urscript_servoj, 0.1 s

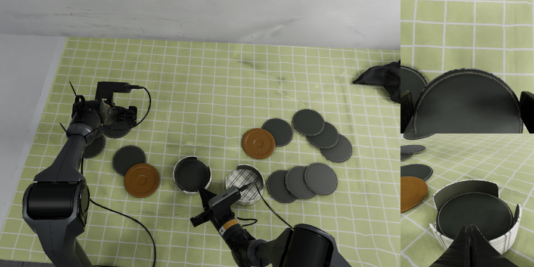R joints 68 118 -34 36 -63 -5, 255 44 45, 77 55 -32, 57 -82 -2, 0. L joints 4 110 -78 -6 35 8, 466 314 81, 45 0 -89, 0 -100 0, 97. Camera 17 44 931, 43 1 -90, 5 -100 1
servoj([1.1818, 2.0654, -0.5974, 0.6228, -1.1032, -0.0919]) # right
rq_move(255) # right
servoj([0.0782, 1.9205, -1.3560, -0.1044, 0.6187, 0.1311]) # left
rq_move(6) # left

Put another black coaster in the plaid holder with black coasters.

servoj([1.1852, 2.0848, -0.5795, 0.6132, -1.0285, -0.0948]) # right
servoj([-0.0049, 1.8462, -1.2541, -0.0374, 0.5404, 0.0006]) # left
rq_move(20) # left
